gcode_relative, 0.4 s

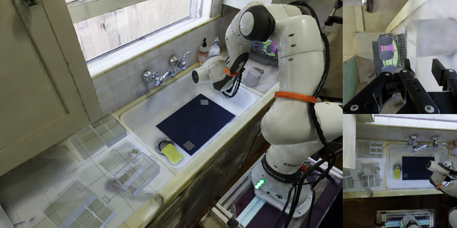R 466 -444 115, -20 -95 -24, 6 24 -97, 37. Camera -49 565 868, 51 -46 -73, -67 -74 0

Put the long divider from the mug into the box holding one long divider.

G91 G1 X-3.4 Y-13.0 Z-0.5 A-0.8 B0.1 C0.1 S36.5
